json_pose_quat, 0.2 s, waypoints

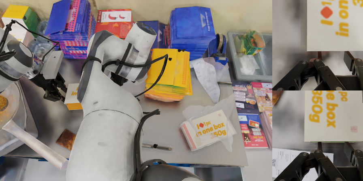R 448 122 55, -26 41 -87, 96 9 -25, 46. L 434 318 39, -20 -41 -89, -97 -8 25, 46. Camera 152 3 753, 41 1 -91, 4 -100 1
{"right": {"position": [0.448, 0.122, 0.055], "rotation": [0.244, -0.673, -0.695, -0.057], "gripper": 0.046}, "left": {"position": [0.434, 0.318, 0.039], "rotation": [0.223, 0.732, -0.641, 0.061], "gripper": 0.046}}

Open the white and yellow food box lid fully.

{"right": {"position": [0.447, 0.112, 0.045], "rotation": [0.236, -0.678, -0.696, -0.030]}, "left": {"position": [0.429, 0.323, 0.046], "rotation": [0.247, 0.728, -0.638, 0.056], "gripper": 0.045}}
